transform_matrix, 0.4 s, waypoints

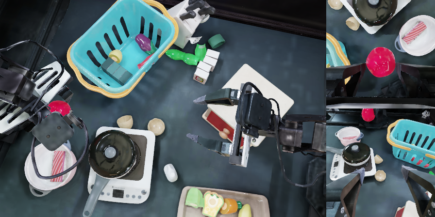R 37 -56 202, 0 93 -38, 100 2 5, 62. L -7 231 178, 2 -5 -100, -85 53 -5, 51. Camera -102 -25 706, 27 7 -96, 24 -97 0
right matrix: -0.052 0.999 0.002 0.037 0.376 0.017 0.927 -0.056 0.925 0.049 -0.376 0.202; gripper: 0.062
left matrix: -0.533 -0.846 0.023 -0.007 -0.846 0.531 -0.048 0.231 0.028 -0.045 -0.999 0.178; gripper: 0.051

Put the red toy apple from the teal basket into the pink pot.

right matrix: -0.051 0.999 0.002 0.037 0.377 0.017 0.926 -0.056 0.925 0.048 -0.377 0.202
left matrix: -0.736 -0.677 0.004 -0.103 -0.677 0.736 0.010 0.263 -0.010 0.004 -1.000 0.130; gripper: 0.010
